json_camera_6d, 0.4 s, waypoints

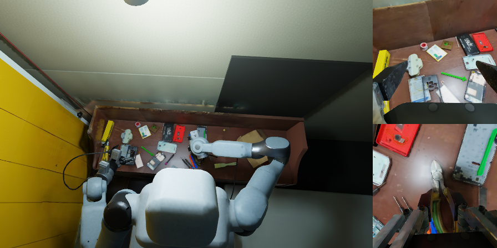R 48 155 1307, -7 15 99, 96 -25 10, 25. L -333 134 1140, 24 -51 82, 95 30 -9, 101. Camera 1331, 0 -36 -93
{"right": {"position": [0.048, 0.155, 1.307], "rotation": [-0.266, -0.956, 0.125, 0.962, -0.255, 0.102], "gripper": 0.025}, "left": {"position": [-0.333, 0.134, 1.140], "rotation": [0.197, -0.806, -0.559, 0.950, 0.297, -0.094], "gripper": 0.101}}

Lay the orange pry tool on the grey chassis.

{"right": {"position": [0.035, 0.218, 1.293], "rotation": [-0.329, -0.935, 0.134, 0.942, -0.313, 0.124], "gripper": 0.026}, "left": {"position": [-0.333, 0.134, 1.140], "rotation": [0.197, -0.806, -0.559, 0.950, 0.297, -0.094], "gripper": 0.101}}
